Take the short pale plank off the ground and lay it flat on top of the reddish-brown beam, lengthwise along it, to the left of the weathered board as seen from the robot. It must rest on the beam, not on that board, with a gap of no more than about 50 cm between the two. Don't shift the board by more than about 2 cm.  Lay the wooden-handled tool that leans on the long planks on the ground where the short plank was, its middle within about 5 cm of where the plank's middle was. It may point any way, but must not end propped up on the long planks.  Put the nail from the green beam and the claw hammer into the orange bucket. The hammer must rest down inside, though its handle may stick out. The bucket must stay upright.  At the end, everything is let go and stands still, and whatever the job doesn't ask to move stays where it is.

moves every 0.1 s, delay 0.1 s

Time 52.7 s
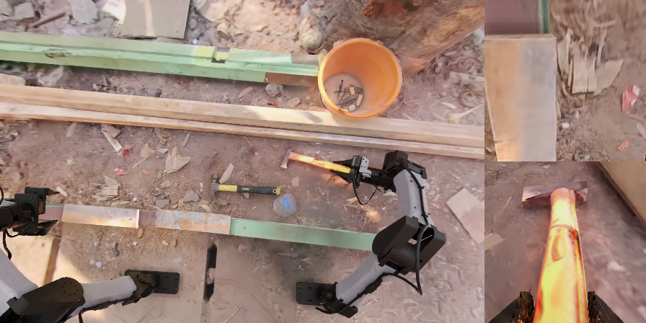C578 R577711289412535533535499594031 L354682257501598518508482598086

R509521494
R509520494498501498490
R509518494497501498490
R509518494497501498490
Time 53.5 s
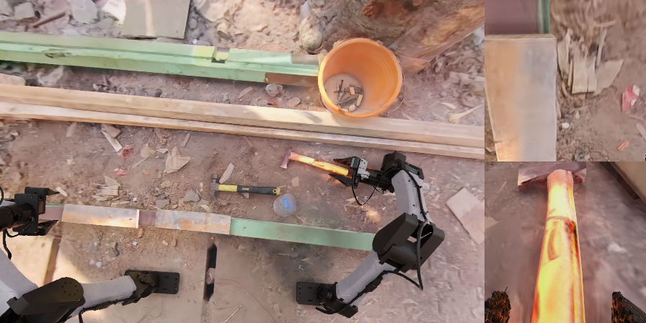C578 R579716289413536534535498594056 L354682257501598518508482598086

R501497495497501501500
R499496496497501502500
R499496496497501502500
R499496496497501502500
R499496496497500502500
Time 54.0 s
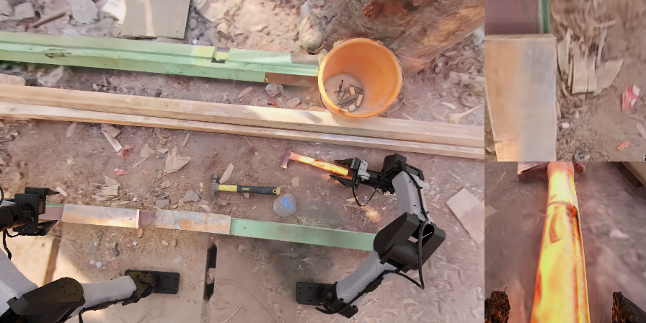C578 R580718288413536534536497593056 L354682257501598518508482598086

R499497496497500501500
R498497497
R499497498
R499497499
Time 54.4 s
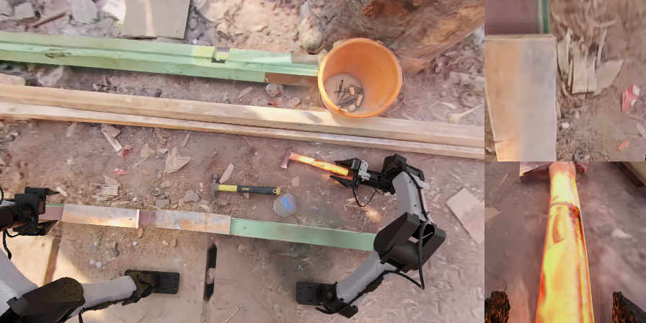C578 R580717288413536534536499593056 L354682257501598518508482598086

R499497499
R499498500
R499498501
R499498501
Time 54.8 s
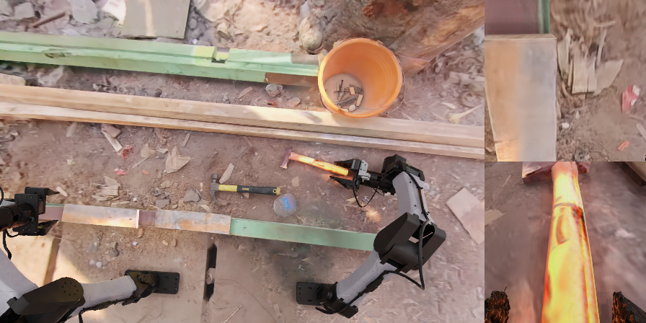C578 R580717287413536533536501593056 L354682257501598518508482598086

hold
hold
R500498501
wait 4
R497482499
R495466497
R490453496498501500500
R486447495495502500500
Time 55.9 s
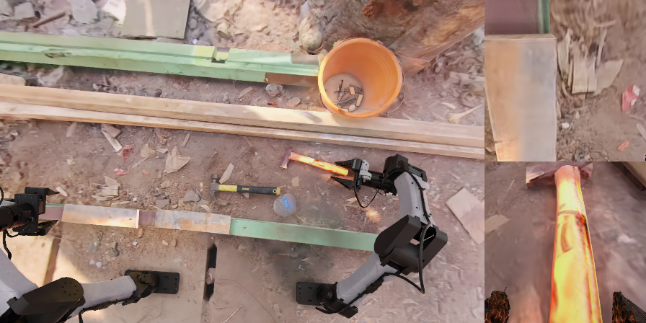C578 R580713286413538533536502593056 L354682257501598518508482598086

R479463496487503501500
R473483496480504501500
R471498497475504502500
R474504499473505501500
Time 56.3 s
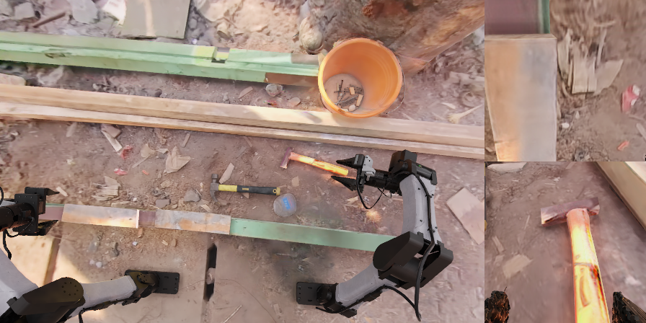C578 R574701284414542530539514591056 L354682257501598518508482598086

R477503503475506500500
R478499503476507499500
R477496504477508498500
R477494504478508497500
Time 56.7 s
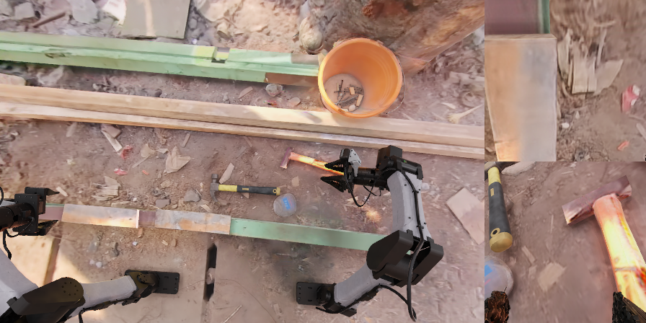C578 R566703283415549520542541581056 L354682257501598518508482598086

R478494505479509496500
R478495506480510496500
R479495507481511495500
R479494507482512494500
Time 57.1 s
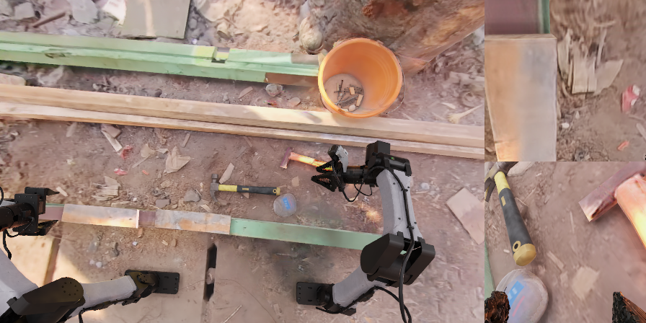C578 R558703281418556511550560563056 L354682257501598518508482598086

R479494508483512494500
R480495508483513493500
R480497509483513493500
R480497510484514493500
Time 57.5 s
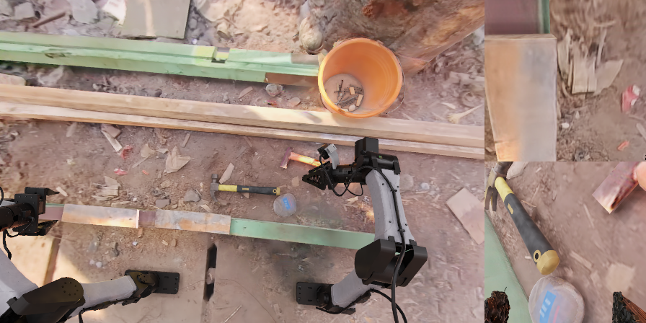C578 R551702279422563504559570540056 L354682257501598518508482598086

R480495511486515493500
R480493512487515492500
R479492513489516492500
R479494513489517492500
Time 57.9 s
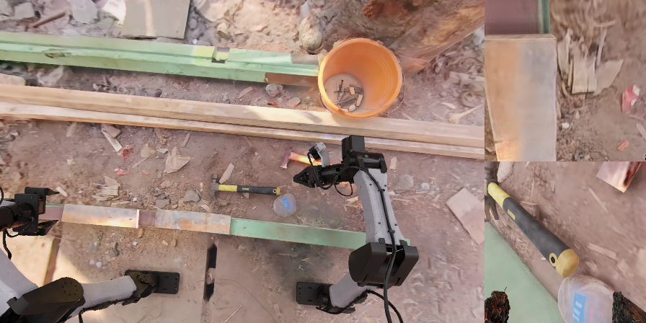C578 R544703277428569498568572513056 L354682257501598518508482598086

R479494514490518491500
R479495514490519491500
R479496513491519491500
R479497513491520491500
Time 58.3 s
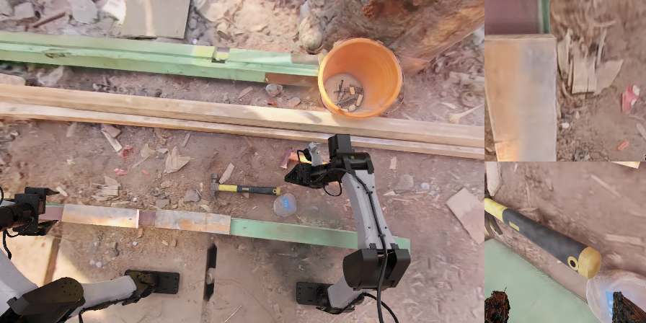C578 R537703276434575494575565487056 L354682257501598518508482598086

R479497513492521492500
R479497513492521492500
R479498512493522492500
R479500511493523492500
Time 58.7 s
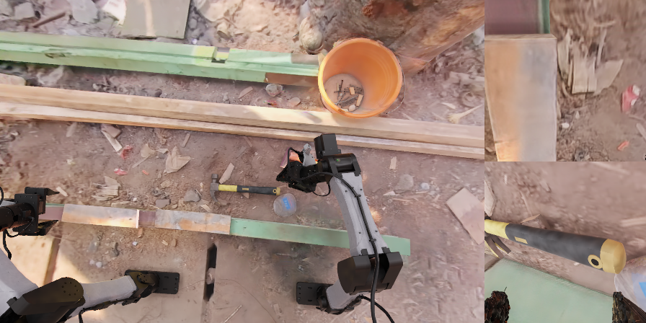C578 R531703275441580493576553463056 L354682257501598518508482598086

R478500511494523492500
R478500511495524493500
R478501511496525493500
R478501511496525493500
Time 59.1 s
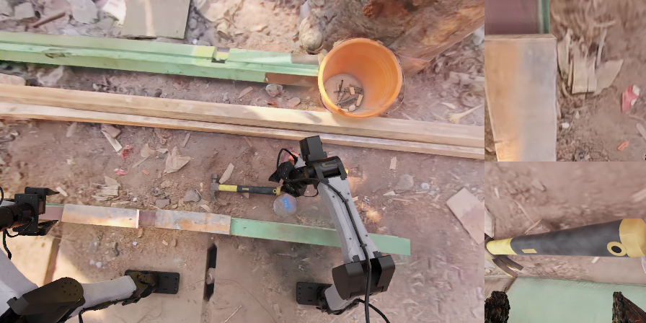C578 R524704273448585493570539440056 L354682257501598518508482598086

R478500512497525494500
R477499513497526495500
R477499512498527495500
R477498511499527496500
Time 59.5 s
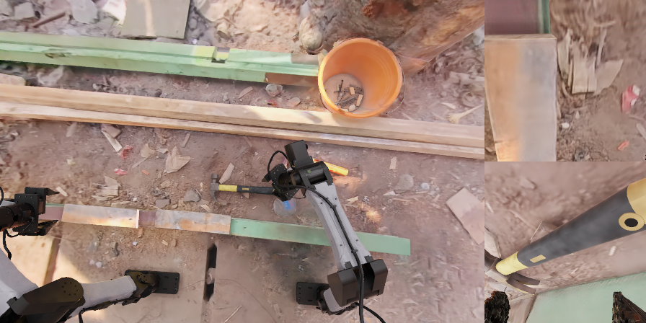C578 R518705271454589495556525421056 L354682257501598518508482598086

R476498510500527496500
R477497511500528497500
R482496514503521499500
R484496515504519499500
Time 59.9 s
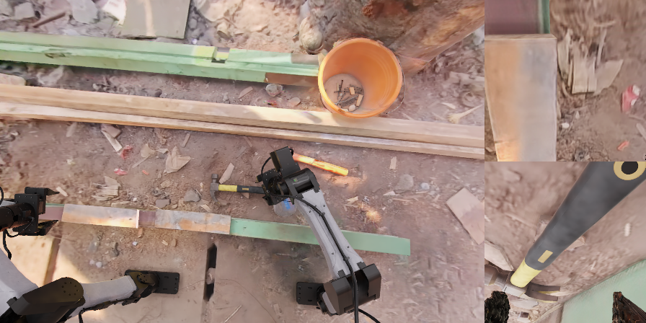C578 R512706269459591498536514408056 L354682257501598518508482598086

R485496515504518500500
R483496513504517500500
R485496513505512501500
R486495513506510501500
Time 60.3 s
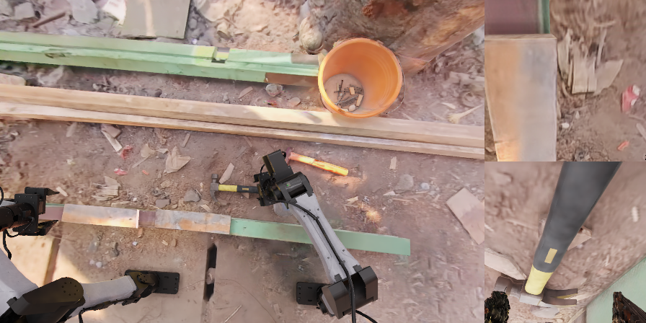C578 R509707268462592501520509402056 L354682257501598518508482598086

R487495514506510501500
R485495513506511500500
R483495512506511500500
R485494512506510501500
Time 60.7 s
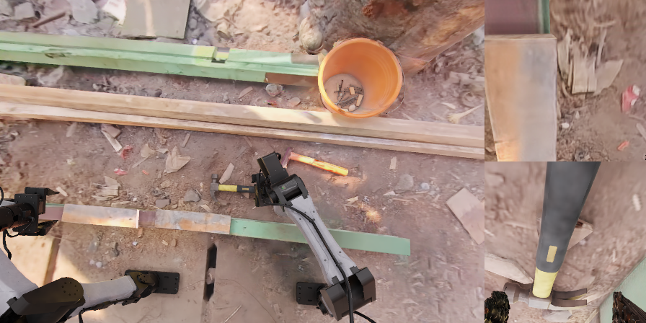C578 R507707268464593502509506401056 L354682257501598518508482598086

R488494514507506502500
R491493515508504502500
R492493515508501503500
R491493515508500503500
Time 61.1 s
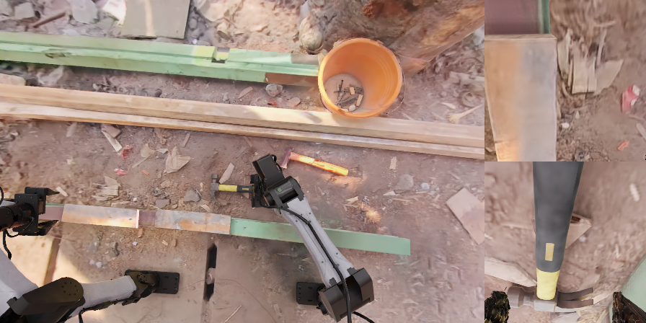C578 R506707267466594503502504400056 L354682257501598518508482598086

R491493515508499503500
R491493515508499503500
R492494513508499503500
R493494511507499502500
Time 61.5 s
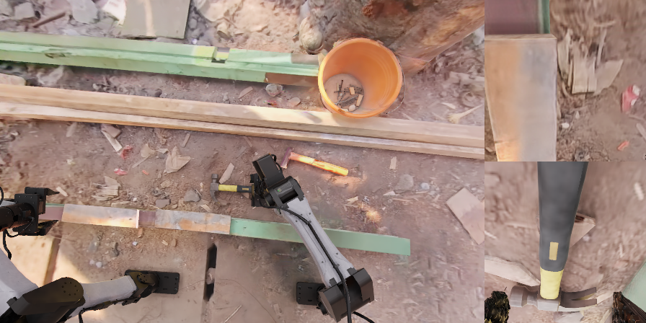C578 R505707268466594505502506400056 L354682257501598518508482598086

R495495508505499502500
R497497504
R499499502
hold
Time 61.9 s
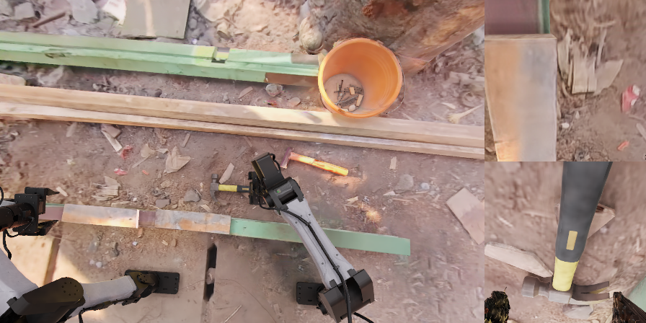C578 R504706271464593509502511401056 L354682257501598518508482598086

hold
hold
R506509499500501500500
R511517499500503500500
R513528498499503500500
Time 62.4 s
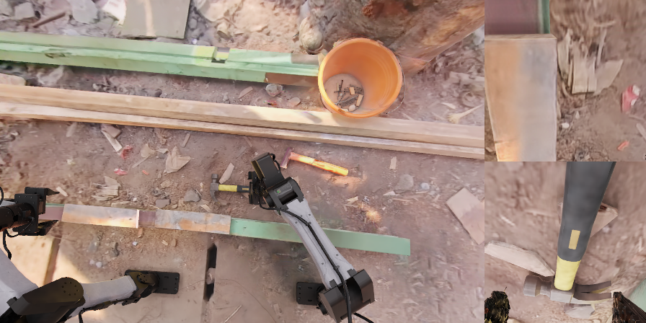C578 R504706271464593510502512401056 L354682257501598518508482598086

R511534499499503500500
R508524504
R505523505
R503523506
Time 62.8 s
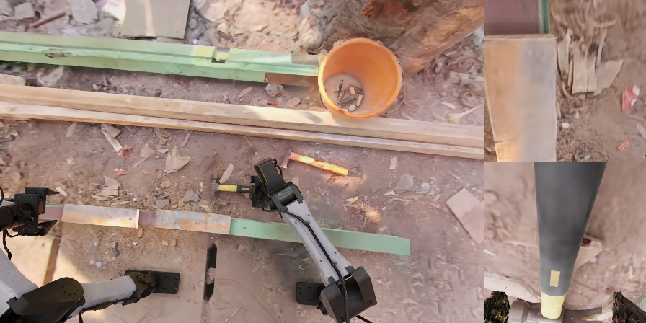C578 R506714269464593510501511401056 L354682257501598518508482598086

R505528503
R505524502
R505524502497502499500
R505526501497502499500
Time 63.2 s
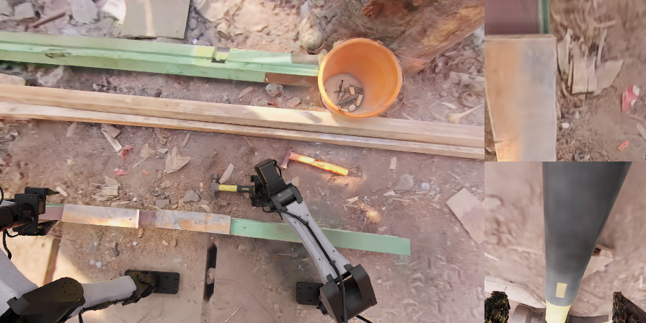C578 R505716270463592513501514401056 L354682257501598518508482598086

R506529499496502498500
R507532497495502498500
R507531498495502498500
R507532498494502498500
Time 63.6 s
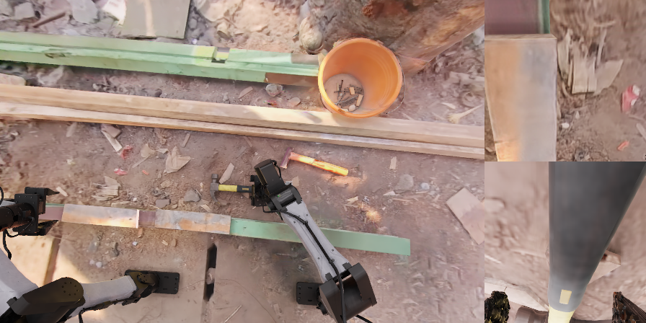C578 R505718271462591514501516401056 L354682257501598518508482598086

R507531498494502498500
R507528497494502498500
R507525496494502498500
R507523496494502498500
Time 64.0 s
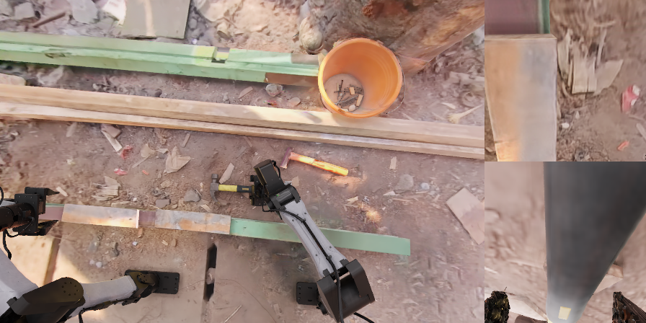C578 R505720271462591514501516401056 L354682257501598518508482598086

R508523496494502498500
R508523496494502498500
R508523496494502498500
R507520496495502498500
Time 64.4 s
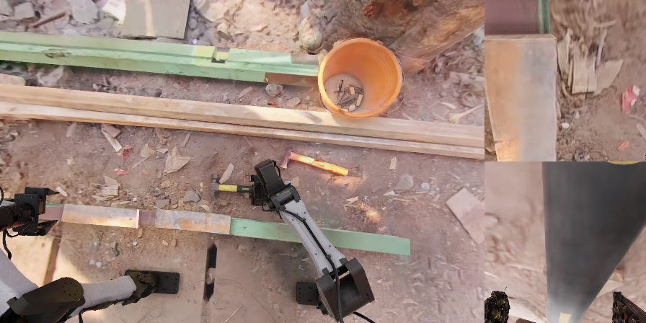C578 R506722271463592514500515401056 L354682257501598518508482598086

R504512497497501499500
R501503499
hold
hold
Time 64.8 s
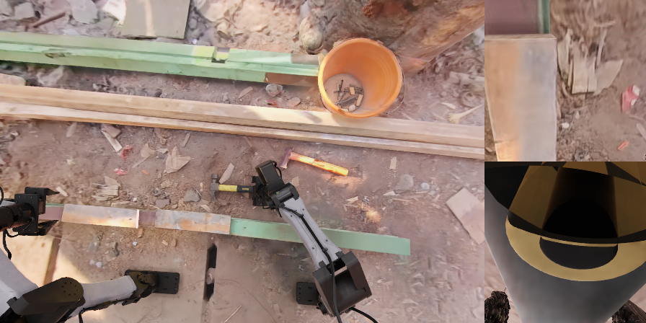C578 R507726270464593511500511401056 L354682257501598518508482598086

hold
hold
R499499500500500500460
R499498501500500501460
R499498501500500501463
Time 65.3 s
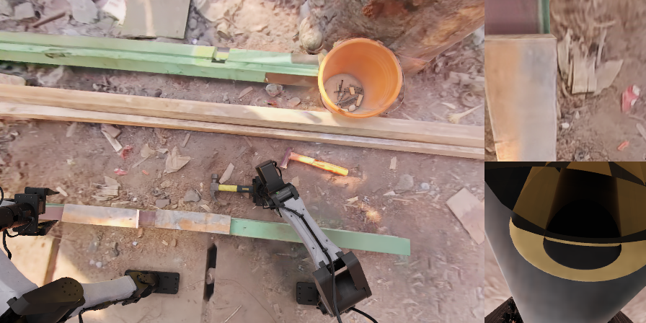C578 R507726271464593511499512401033 L354682257501598518508482598086

R498498499500499500474
R502479499502498498474
R505461498504496495474
R511439501508494491490
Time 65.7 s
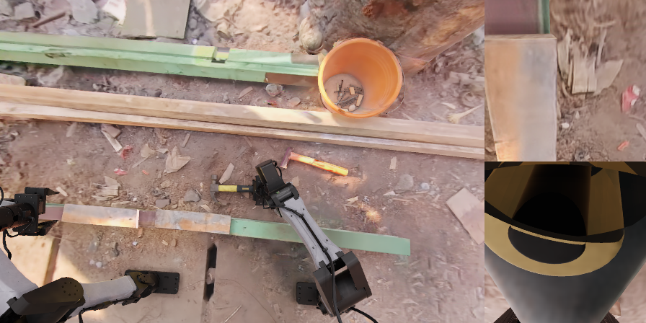C578 R507726271465593512499512401028 L354682257501598518508482598086

R517419503513491487490
R513426504513491491490
R514425508517489491490
R516429511519487489490
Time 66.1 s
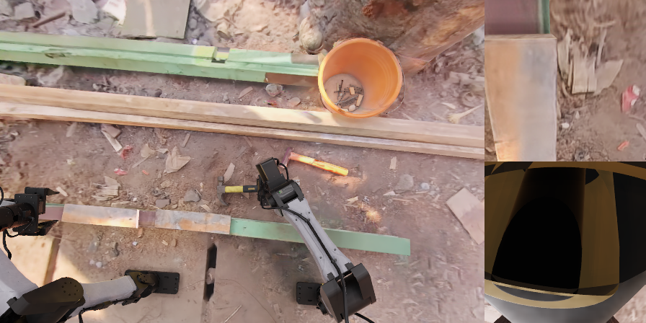C578 R514716271478597513504514401028 L354682257501598518508482598086

R519428515522486487490
R521424518525485486490
R522422519527484486490
R523422520527484485490
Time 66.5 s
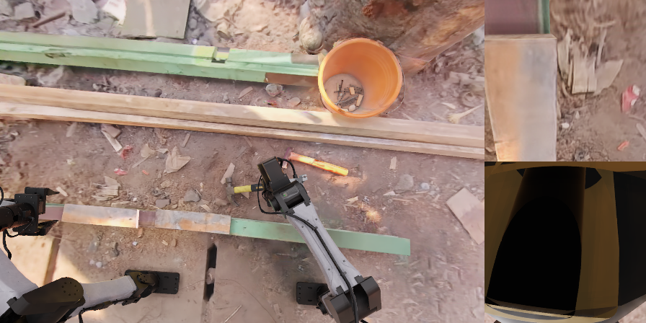C578 R521706273492597521519522404028 L354682257501598518508482598086

R523422521527484484490
R524422522528484484490
R516433518524488489490
R518431518524489489490
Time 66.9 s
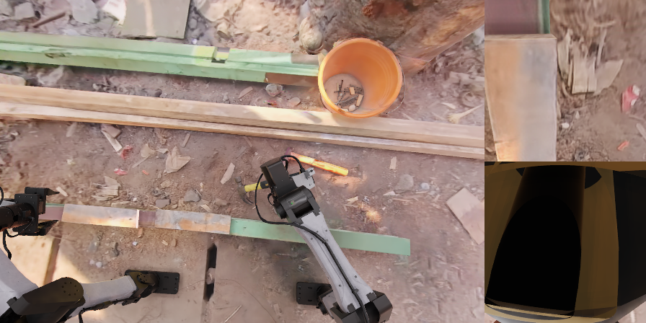C578 R528696276504594534538530412028 L354682257501598518508482598086

R521428520526489488490
R526423523528488485490
R520429521526491489490
R521426522528491489490
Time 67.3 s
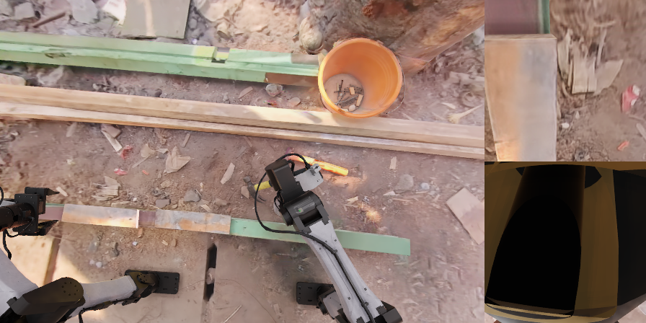C578 R534688278512589543552531421028 L354682257501598518508482598086

R522425524530489488490
R517433521527492491490
R521429521528492489490
R523426523530491487490
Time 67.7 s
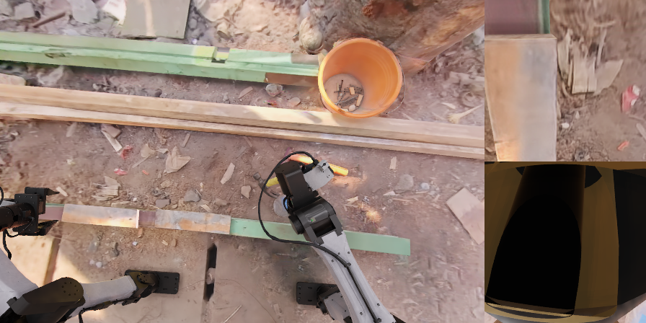C578 R540680280517582554564533430028 L354682257501598518508482598086

R526422524532489484490
R522427520530493488490
R522421521531492488490
R514428519528495493490
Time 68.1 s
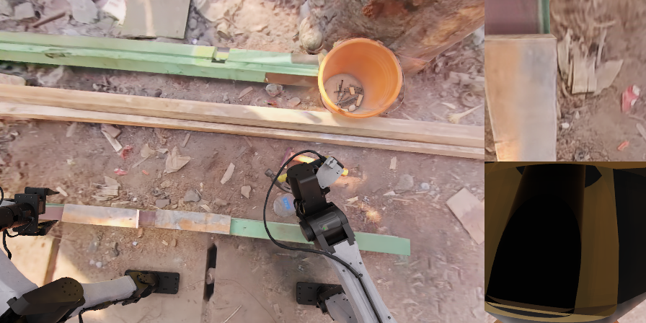C578 R546674283520574564576530442028 L354682257501598518508482598086

R518424519530493490490
R514429516528496493490
R519422517531494491490
R514424515529496494490
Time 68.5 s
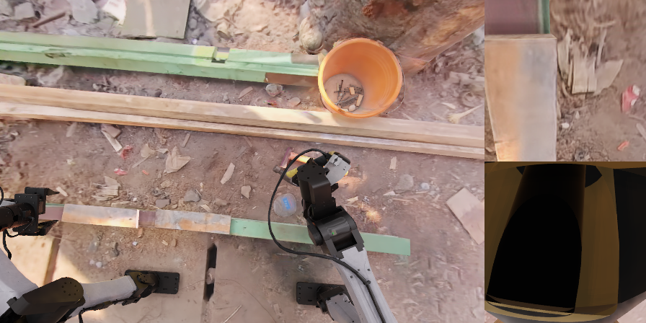C578 R550669286521567571583526451028 L354682257501598518508482598086

R510428513528498497490
R513420514531496494490
R510425512529497496490
R509428510527498498490
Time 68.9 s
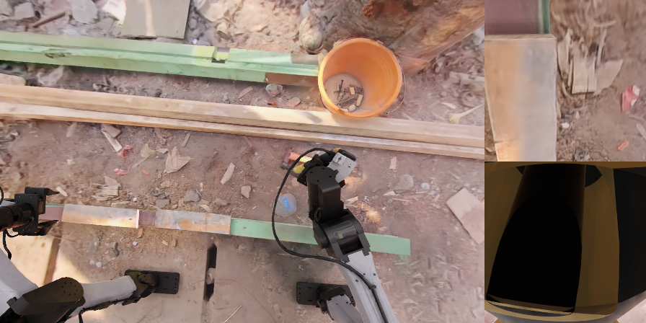C578 R554666288522561576588522457028 L354682257501598518508482598086

R513418512531495496490
R510421511530496497490
R508424509529497499490
R503427507527499501490
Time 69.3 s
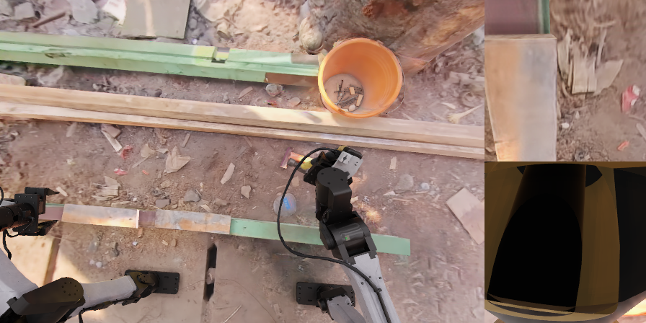C578 R557663289522556580591519462028 L354682257501598518508482598086

R507419510530495497490
R508421509529496497490
R507422507529497499490
R503424505528498501490
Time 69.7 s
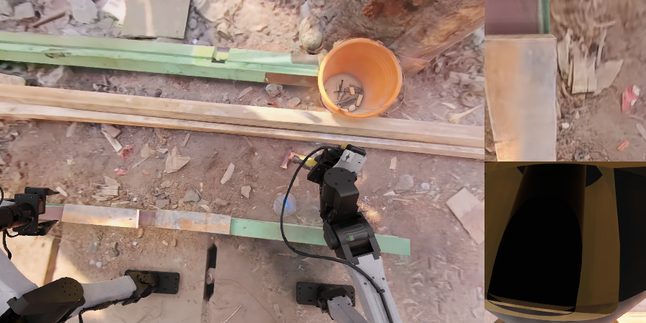C578 R559661291521553582593516466028 L354682257501598518508482598086

R499426503527498502490
R499428503526499503490
R508417506531496498490
R508420506530496498490
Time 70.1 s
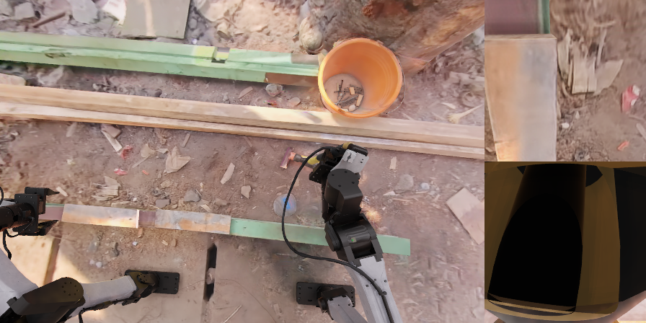C578 R560658291520550584594515469028 L354682257501598518508482598086

R515419510532494493490
R519424515531491489490
R522426520531488485490
R522427526530489486490
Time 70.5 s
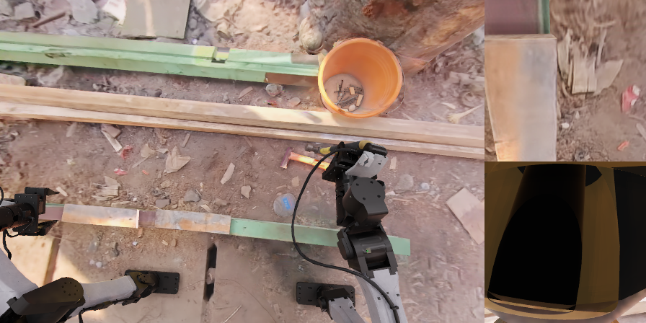C578 R566646293518535592596512476028 L354682257501598518508482598086

R519425531530489487490
R514427537529489488490
R504434532525490492490
R497436521524492494490
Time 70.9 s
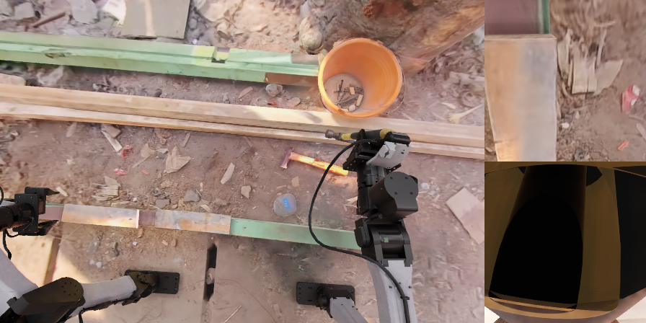C578 R577641301516525595598503482028 L354682257501598518508482598086

R499434522524494496490
R506430532525496497490
R507432530524497497490
R512434532524498497490
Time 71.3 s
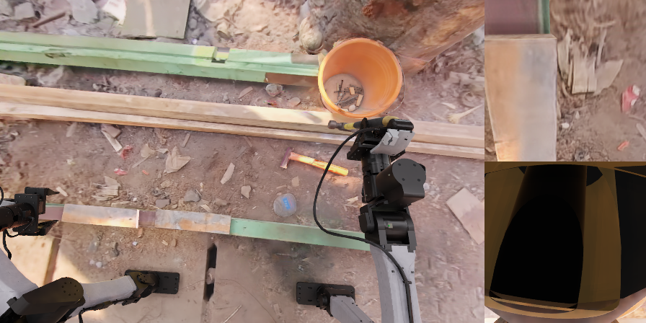C578 R578639308513523597599501487028 L354682257501598518508482598086

R507439521522498497490
R509439529522498497490
R511441535522499497490
R515442542521499497490
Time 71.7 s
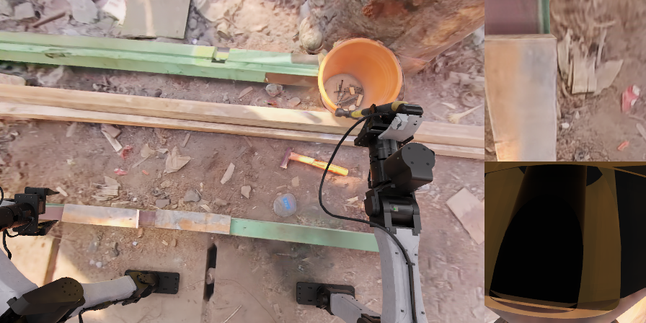C578 R583637315514520597599500485028 L354682257501598518508482598086

R512445532520499497490
R510454530519499497490
R509461530518499498490
R508464535518498498490
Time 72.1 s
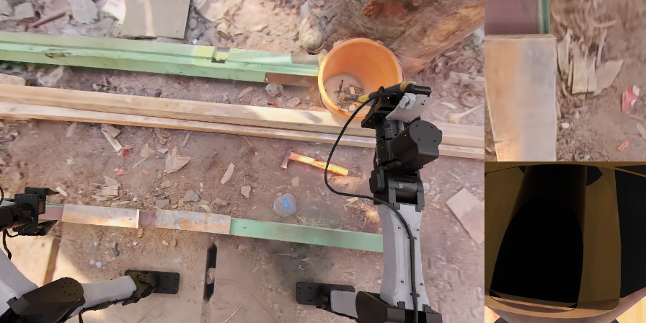C578 R588637326516518597599500483028 L354682257501598518508482598086

R508474535516498498490
R507480532516498498490
R504475526517498498490
R501475524518498497490
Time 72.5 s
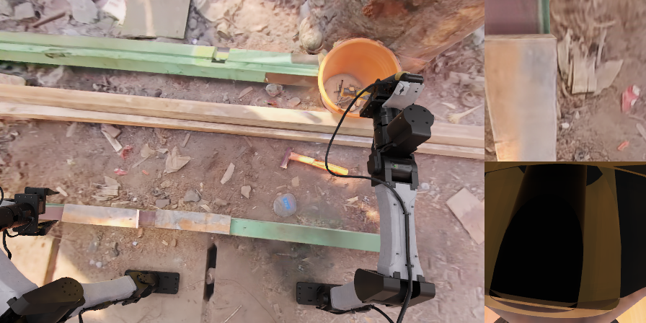C578 R592647335517523596598500483028 L354682257501598518508482598086

R500473524519498497490
R499467522520498497490
R500471524520498497490
R500476526519498497490
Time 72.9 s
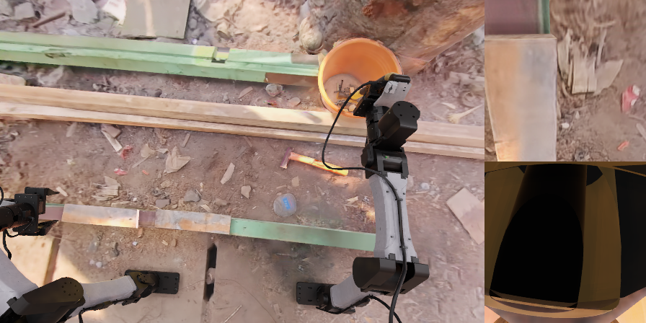C578 R593658340517527595598500482028 L354682257501598518508482598086

R500475526519498497490
R500478527518498498490
R500476527519498498490
R500470527520498497490
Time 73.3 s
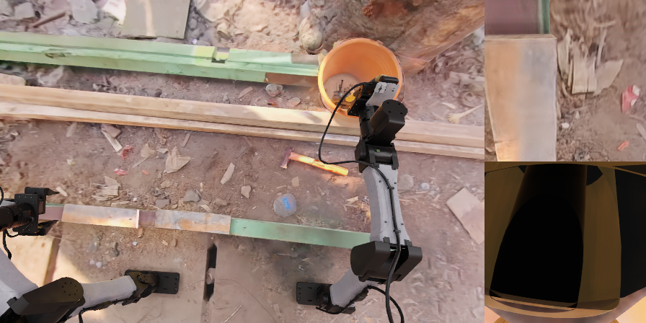C578 R594670345517531594598500482028 L354682257501598518508482598086

R499460522521498497490
R499467520518498498490
R499473519516498498490
R499477520515498498490
